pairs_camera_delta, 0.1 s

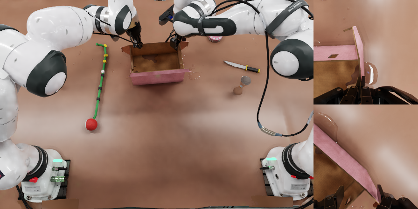R 118 -304 1124, 1 39 92, 66 -70 28, 64. L -85 -301 1122, 18 35 92, -4 -93 36, 4. Camera 1020, -1 -37 -93

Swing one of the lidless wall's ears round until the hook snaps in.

R: position x=+1 y=+4 z=-2 rotation rx=+1.1 ry=+4.7 rz=+12.1 grip=-10 | L: position x=-3 y=+3 z=+6 rotation rx=-0.2 ry=-1.2 rz=+0.0 grip=-4
